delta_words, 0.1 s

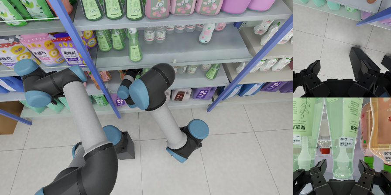R -104 855 702, 20 24 95, -98 1 21, 67. L -477 728 356, 0 100 -2, 95 1 31, 85. Camera 1029, -2 89 45, 100 2 0

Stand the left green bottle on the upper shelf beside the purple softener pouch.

R right 1 down 2 away 9 tipaway 0 close 40 L right 0 tipaway 0
